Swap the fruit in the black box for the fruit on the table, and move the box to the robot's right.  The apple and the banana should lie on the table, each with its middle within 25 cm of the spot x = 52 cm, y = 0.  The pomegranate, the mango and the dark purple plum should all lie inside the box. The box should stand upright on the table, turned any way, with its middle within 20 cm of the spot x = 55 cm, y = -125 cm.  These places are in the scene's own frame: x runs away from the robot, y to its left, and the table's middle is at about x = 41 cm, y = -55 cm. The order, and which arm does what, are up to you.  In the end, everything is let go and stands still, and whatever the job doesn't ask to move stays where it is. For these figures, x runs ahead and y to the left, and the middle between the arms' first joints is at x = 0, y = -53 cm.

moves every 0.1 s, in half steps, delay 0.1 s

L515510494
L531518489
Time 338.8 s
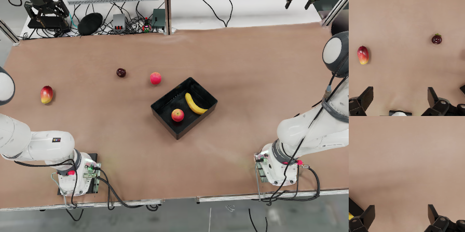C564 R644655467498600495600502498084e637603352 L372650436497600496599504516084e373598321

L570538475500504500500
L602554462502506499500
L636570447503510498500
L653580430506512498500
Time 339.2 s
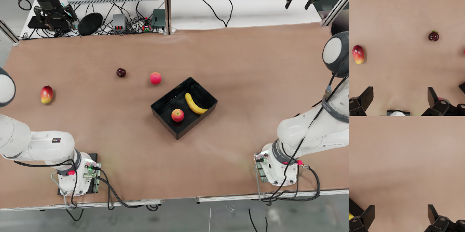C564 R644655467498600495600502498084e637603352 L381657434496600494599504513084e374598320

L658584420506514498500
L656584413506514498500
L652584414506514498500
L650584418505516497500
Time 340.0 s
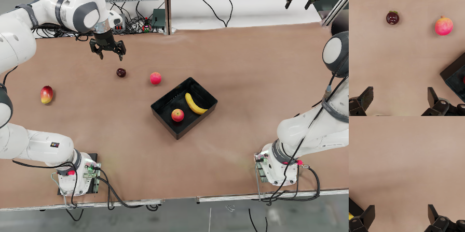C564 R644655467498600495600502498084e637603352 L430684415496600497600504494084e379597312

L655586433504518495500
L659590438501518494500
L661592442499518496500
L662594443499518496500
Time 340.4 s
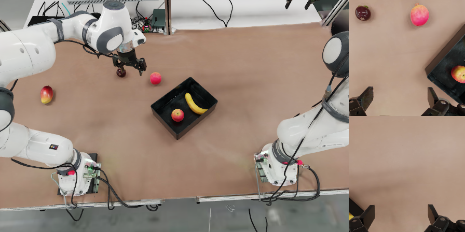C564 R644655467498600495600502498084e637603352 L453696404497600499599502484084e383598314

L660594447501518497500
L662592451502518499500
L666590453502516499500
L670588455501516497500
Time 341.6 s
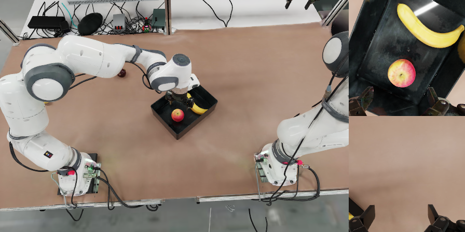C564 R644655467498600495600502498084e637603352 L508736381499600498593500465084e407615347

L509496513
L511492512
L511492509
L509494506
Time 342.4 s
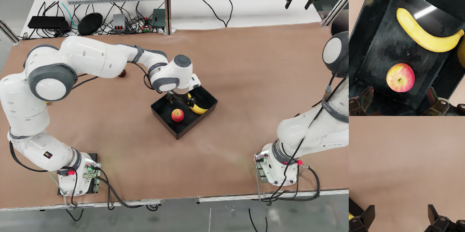C564 R644655467498600495600502498084e637603352 L509736383499600500594501465084e408616347

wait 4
L494516492
L487532485
L487564485
L489592483
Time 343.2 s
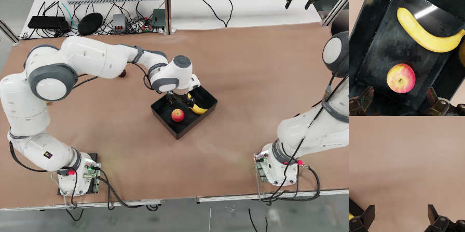C564 R644655467498600495600502498084e637603352 L509738383499600500594501465084e409617348

L492606488
L496610491
L498596494
L499580496
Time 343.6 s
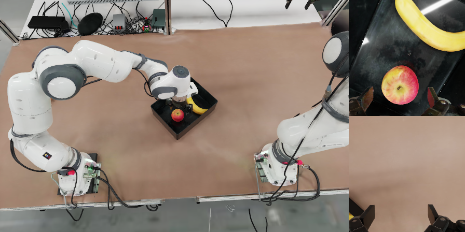C564 R644655467498600495600502498084e637603352 L508753381499600500594501465084e412622351

L501558497
L502542499
L503528501
L504522502
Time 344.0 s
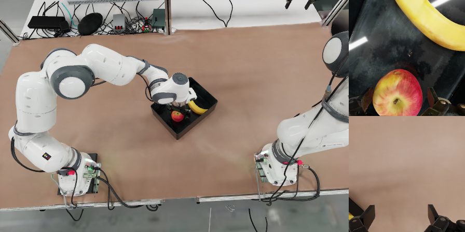C564 R644655467498600495600502498084e637603352 L507763381499600500594501465084e415626354

L500510500
L493502497
L493498497
L493496497
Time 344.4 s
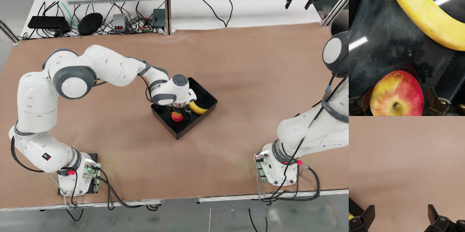C564 R644655467498600495600502498084e637603352 L507764381499600500594501465084e416627355

L493496497
L493496497
L493496497
L493496497
L493498497
L493498497
L493496497
L493496500
L494494502
L494494502
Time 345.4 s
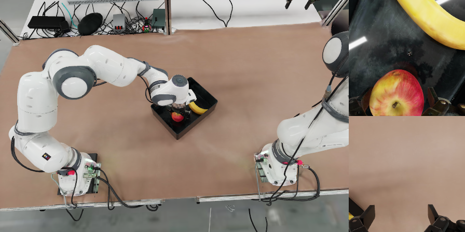C564 R644655467498600495600502498084e637603352 L507765380499600500594500465084e416627355

L497494502
L497494502
L498496501
hold
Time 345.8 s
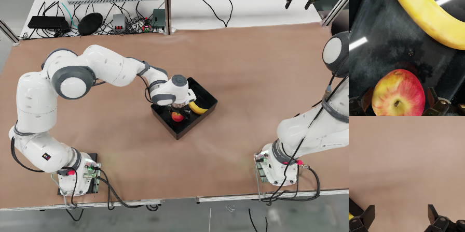C564 R644655467498600495600502498084e637603352 L506764380499600500594501465084e416627354

hold
hold
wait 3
L501502497499500498460
L501502497499500498460
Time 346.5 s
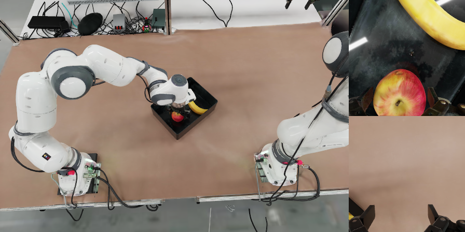C564 R644655467498600495600502498084e637603352 L506764380499600500594501465084e416626354

L502502499499500498460
L502502499499500498460
L502500499499500498460
L502500499499500498460
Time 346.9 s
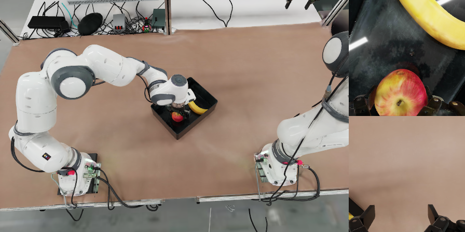C564 R644655467498600495600502498084e637603352 L506764380499600500594501465072e415626354

hold
hold
hold
hold
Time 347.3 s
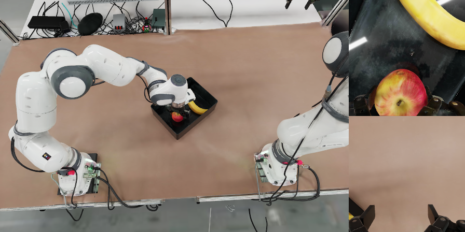C564 R644655467498600495600502498084e637603352 L506764380500600500594500465072e415626354

L498482497
L494462494
L491418494
L488378493
L466352499
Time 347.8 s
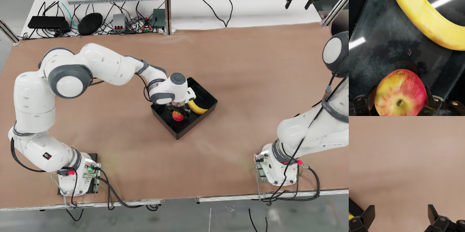C564 R644655467498600495600502498084e637603352 L507759380502600500594498466072e413624353

L445342504501498504490
L397366516502494506490
L359396523501492504490
L323436528499490506490
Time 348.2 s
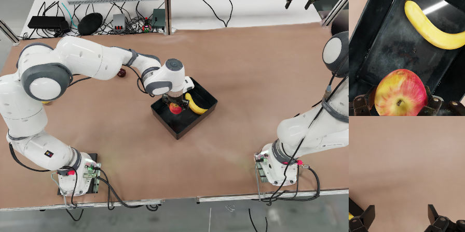C564 R644655467498600495600502498084e637603352 L501739382502600500595498468072e404613345

L303464530499488506490
L297484529499484503490
L303492527502484499490
L306494527503484498490
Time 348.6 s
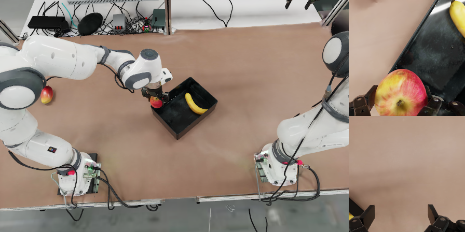C564 R644655467498600495600502498084e637603352 L473734388499600498597500475072e392603333

L309492528504482499490
L313488530504482499490
L317486532506482498490
L319486533505482497490
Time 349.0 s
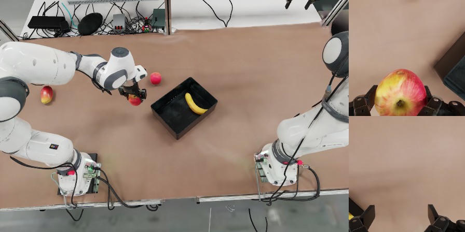C564 R644655467498600495600502498084e637603352 L443736393498600498599501485072e384599321

L322486533505482497490
L324488532504482495490
L326488536504482495490
L329488536504484495490
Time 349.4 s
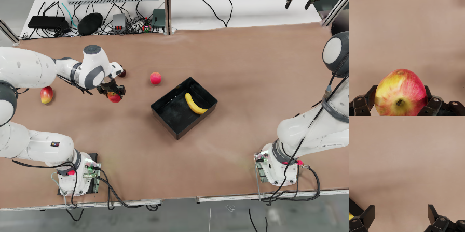C564 R644655467498600495600502498084e637603352 L414737398498600498600502496072e380598314

L328490539502484496490
L328492539503484498490
L326494543503486498490
L324508544503488501490
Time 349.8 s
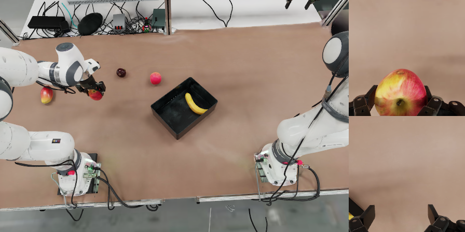C564 R644655467498600495600502498084e637603352 L386738403500600498600500507072e376597313

L326524546503490501490
L347560548501492502490
L368592551498494501490
L413610549
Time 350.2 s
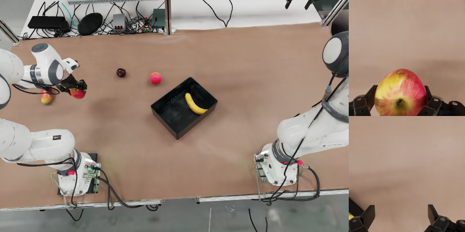C564 R644655467498600495600502498084e637603352 L360741406500600502599500515072e372598318

L447616550496500501490
L474604544
L487586538
L490564531
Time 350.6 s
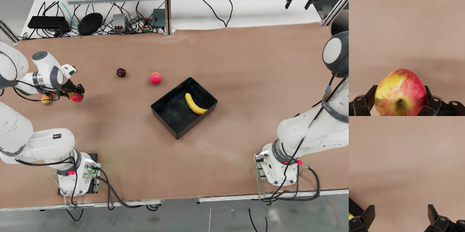C564 R644655467498600495600502498084e637603352 L352756408500600501598500518072e367601334

L491546526
L492532520
L493526514
L493518514
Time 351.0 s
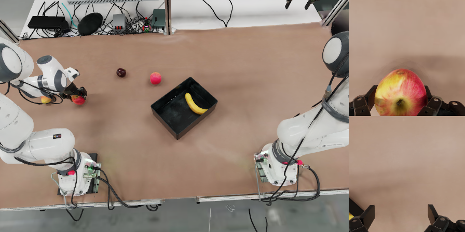C564 R644655467498600495600502498084e637603352 L352763409501600500598500518072e365604342

L491512516
L491510516
L492508517
L492508517
L492508517
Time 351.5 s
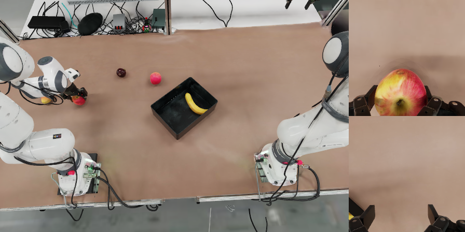C564 R644655467498600495600502498084e637603352 L352764409500600500598500518072e365605343

L491508516
L495506513
L497506509
L502502506
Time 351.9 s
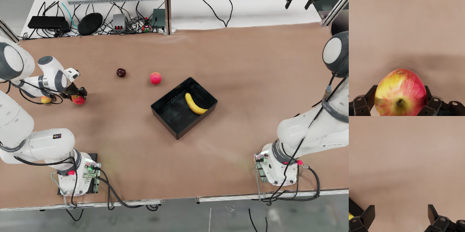C564 R644655467498600495600502498084e637603352 L351764410500600500599500517072e365606344

L504500502
L503498501
hold
hold
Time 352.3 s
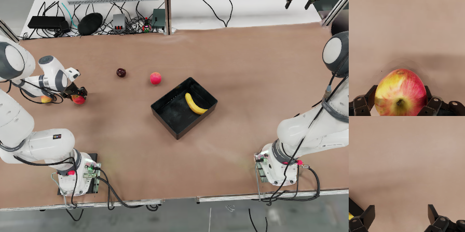C564 R644655467498600495600502498084e637603352 L351765411500600500599500516072e365606345

hold
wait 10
L501500497499500498514
L501500497499500498513
L501500497499500498513
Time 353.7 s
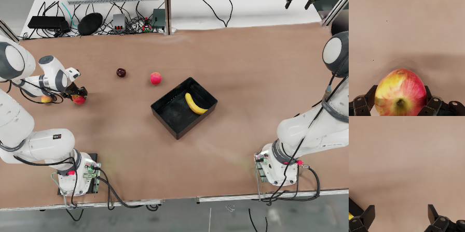C564 R644655467498600495600502498084e637603352 L351765411500600500599500516074e365606345

L502498499500498500508
hold
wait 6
L501482497
L501464494
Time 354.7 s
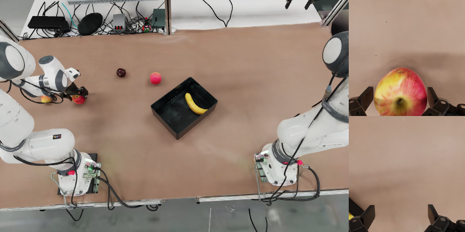C564 R644655467498600495600502498084e637603352 L351765411500600499599500516084e365606344

L487430495
L472398497
L428382508
L387380519
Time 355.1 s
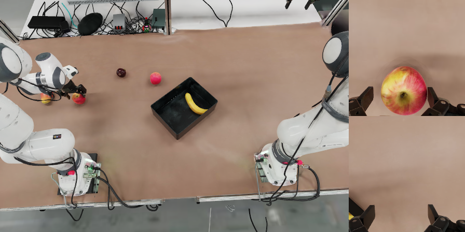C564 R644655467498600495600502498084e637603352 L349758411500600499598501518084e365604340

L352404523
L332432527
L327460530499502498500
L328478532
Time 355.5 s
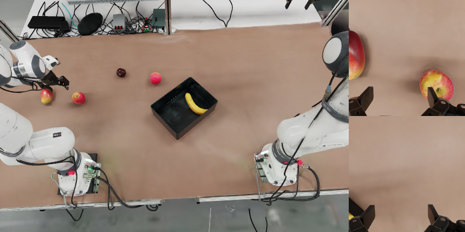C564 R644655467498600495600502498084e637603352 L328743414499600501598501519084e363601331

L341494536
L350506539
L387528536494502499500
L418544532494504499500
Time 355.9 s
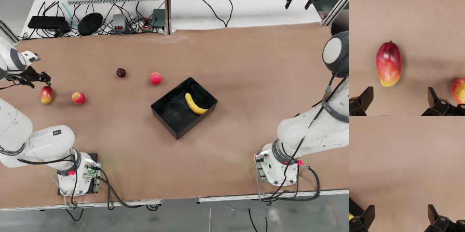C564 R644655467498600495600502498084e637603352 L305738417499600502598500520084e358603335

L455556523496504498500
L478560515496504498500
L485546510
L488530511
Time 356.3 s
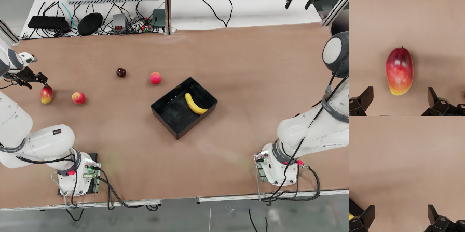C564 R644655467498600495600502498084e637603352 L299744419500600499598500520084e354607342

L488516511
L489508512
L488506511
L488508511
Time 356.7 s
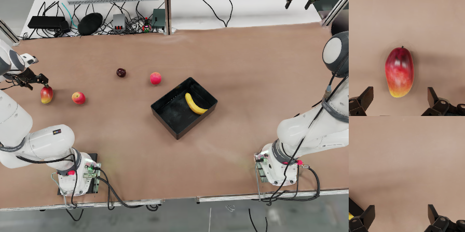C564 R644655467498600495600502498084e637603352 L299746419500600499598500520084e353608344

L490510510
L492510506
L495508503
L499504503
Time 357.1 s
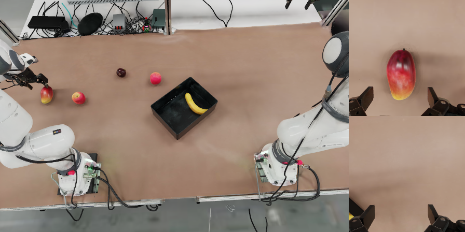C564 R644655467498600495600502498084e637603352 L297747420500600499598500518084e353608345

hold
hold
L502496499
hold
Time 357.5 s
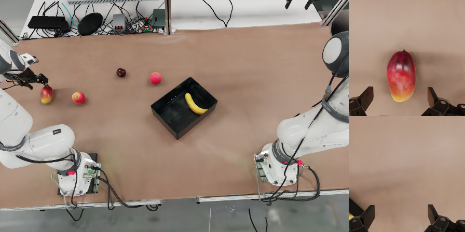C564 R644655467498600495600502498084e637603352 L297748421500600499598500518084e352609346

L501498497
L502498499
L503498498
L503498498
L502498499
L502498499
L502498499
L502498499
L502498499
L502498499
L501498497
L497518502
L490538507
L488566508500502500500
L487594509
L487602506
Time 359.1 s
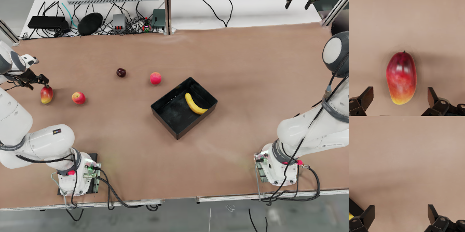C564 R644655467498600495600502498084e637603352 L297751421500600500598500518084e351610347

L488596508
L490578510
L491560511
L491544511
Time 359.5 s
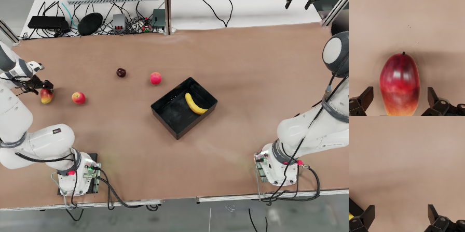C564 R644655467498600495600502498084e637603352 L297763421500600500598500518084e348615354

L490536510
L493524504
L498514497
L499510498
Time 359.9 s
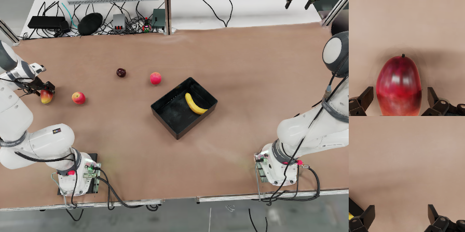C564 R644655467498600495600502498084e637603352 L297766421500600499598500518084e347617356

L499510498
L499510498
L499510498
L499510498
L499510498
L499510498
L499508498
L499508498
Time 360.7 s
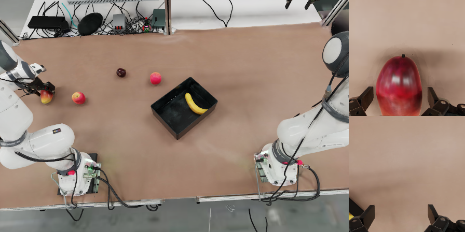C564 R644655467498600495600502498084e637603352 L296767421500600500598500518084e346618356

L499504498
hold
hold
hold
